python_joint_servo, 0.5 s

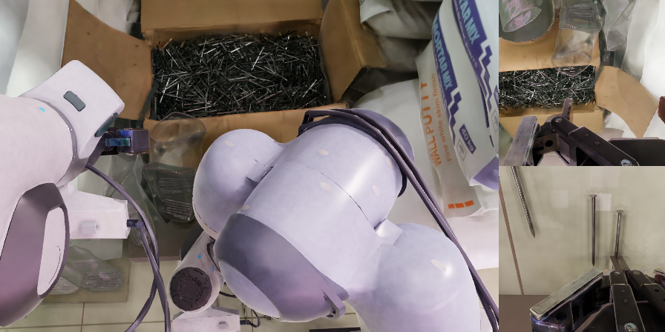R joints 37 34 11 -142 -101 167 145, 200 69 14, 15 1 -99, -5 100 0, 2. L joints -3 -63 -11 -159 -6 125 -7, 342 175 501, 46 -1 -89, 2 100 0, 88. Camera 81 -16 1030, 37 -3 -93, -4 -100 1
right.servo_j([0.653, 0.590, 0.196, -2.482, -1.771, 2.914, 2.526])
right.gripper.move(0.002)
left.servo_j([-0.054, -1.091, -0.184, -2.781, -0.105, 2.176, -0.122])
left.gripper.move(0.088)

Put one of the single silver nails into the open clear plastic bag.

right.servo_j([0.662, 0.474, 0.201, -2.555, -1.666, 2.923, 2.430])
right.gripper.move(0.000)
